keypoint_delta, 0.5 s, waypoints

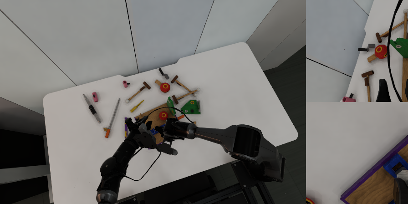R 79 852 96, -1 100 0, -94 -1 33, 18. L -22 662 132, 45 44 78, 52 59 -62, 22. Camera 916, 0 95 31, 100 0 0

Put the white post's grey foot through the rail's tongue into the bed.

R500507499483500507516501495 L500500500502503497498497503
